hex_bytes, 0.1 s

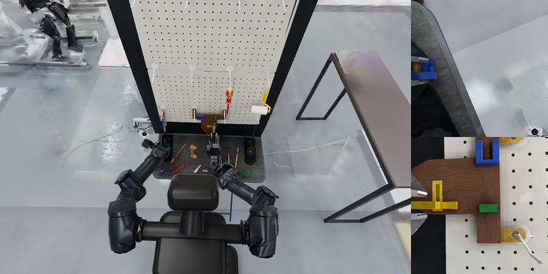R 56 1116 752, 4 -1 100, 100 2 -4, 21. L -294 1330 698, -23 97 11, 42 -1 91, 21. Camera 1369, 0 83 55, 100 -1 0

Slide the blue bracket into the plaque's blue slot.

7EF7FD7F18427DF814CF38117F97BD800800800FFF
